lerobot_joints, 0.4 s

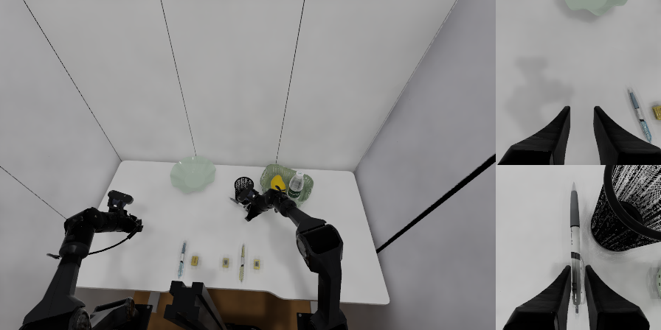R joints 23 118 -77 30 32 -58, 411 -66 59, 27 42 -87, 85 -53 0, 14. L joints 19 64 -47 -20 53 42, 265 329 190, 45 -12 -89, -26 -97 0, 24. Camera -83 -67 965, 63 2 -78, 5 -100 2
{"right_j1.pos": 22.6, "right_j2.pos": 118.3, "right_j3.pos": -77.4, "right_j4.pos": 30.3, "right_j5.pos": 32.0, "right_j6.pos": -58.5, "right_grip.pos": 14, "left_j1.pos": 19.0, "left_j2.pos": 64.5, "left_j3.pos": -47.4, "left_j4.pos": -20.1, "left_j5.pos": 53.5, "left_j6.pos": 42.1, "left_grip.pos": 24}

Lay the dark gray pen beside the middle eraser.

{"right_j1.pos": 23.0, "right_j2.pos": 116.6, "right_j3.pos": -77.0, "right_j4.pos": 29.1, "right_j5.pos": 33.2, "right_j6.pos": -56.7, "right_grip.pos": 9, "left_j1.pos": 19.0, "left_j2.pos": 64.5, "left_j3.pos": -47.4, "left_j4.pos": -20.1, "left_j5.pos": 53.5, "left_j6.pos": 42.1, "left_grip.pos": 25}
